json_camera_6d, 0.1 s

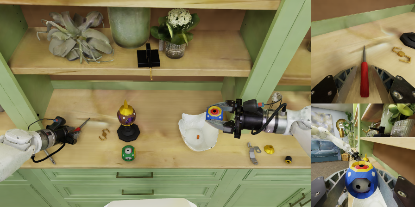R 184 41 808, -96 -10 26, 24 -76 60, 54. L -351 120 1061, 36 -9 93, 87 39 -30, 35. Camera 909, 2 -65 -76
{"right": {"position": [0.184, 0.041, 0.808], "rotation": [-0.142, -0.644, -0.752, 0.241, -0.759, 0.605], "gripper": 0.054}, "left": {"position": [-0.351, 0.120, 1.061], "rotation": [0.338, -0.916, -0.216, 0.869, 0.392, -0.302], "gripper": 0.035}}

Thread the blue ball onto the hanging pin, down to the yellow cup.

{"right": {"position": [0.184, 0.041, 0.808], "rotation": [-0.143, -0.644, -0.752, 0.241, -0.759, 0.605], "gripper": 0.048}, "left": {"position": [-0.353, 0.123, 1.052], "rotation": [0.339, -0.916, -0.215, 0.869, 0.392, -0.302], "gripper": 0.036}}
